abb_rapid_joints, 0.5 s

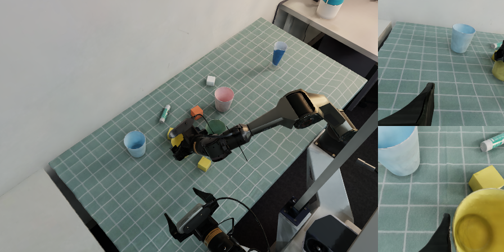R joints 63 133 -105 -49 55 86, 357 114 72, 67 -1 -75, 2 -100 3, 73. L joints -1 0 1 -8 21 -1, 175 278 146, 94 -10 -33, -5 -99 15, 100. Camera -30 456 985, 39 -38 -84, -69 -72 0
T_ROB_R: MoveAbsJ [63.2,132.9,-105.1,-49.4,55.3,86.3], vmax, fine, tool0;
T_ROB_R: g_MoveTo 73.4;
T_ROB_L: MoveAbsJ [-1.5,0.1,0.8,-8.0,21.2,-1.4], vmax, fine, tool0;
T_ROB_L: g_MoveTo 100.4;

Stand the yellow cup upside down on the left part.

T_ROB_R: MoveAbsJ [60.3,126.3,-106.5,-39.0,54.4,82.5], vmax, fine, tool0;
T_ROB_R: g_MoveTo 66.8;
T_ROB_L: MoveAbsJ [0.0,14.0,-9.8,-21.9,26.5,-3.2], vmax, fine, tool0;
